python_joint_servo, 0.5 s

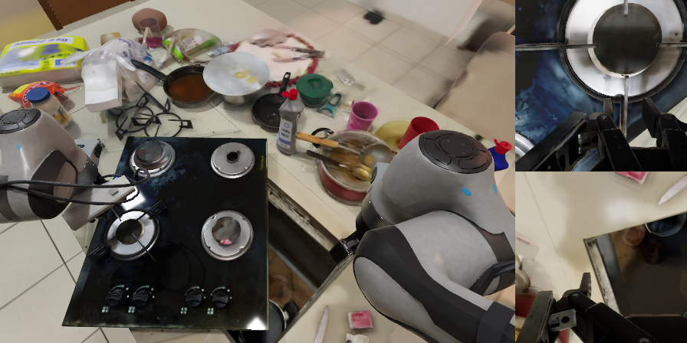R joints 21 -25 0 -159 0 134 -9, 338 -203 185, 0 0 -100, -50 87 0, 88. L joints 6 1 1 -148 0 149 -38, 439 384 99, 0 -1 -100, -72 69 0, 35. Camera 150 0 764, 54 2 -84, 4 -100 0
right.servo_j([0.361, -0.440, -0.003, -2.776, -0.002, 2.343, -0.164])
right.gripper.move(0.088)
left.servo_j([0.107, 0.015, 0.018, -2.584, -0.007, 2.602, -0.670])
left.gripper.move(0.035)

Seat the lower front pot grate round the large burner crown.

left.servo_j([0.107, -0.115, 0.018, -2.563, -0.002, 2.453, -0.674])
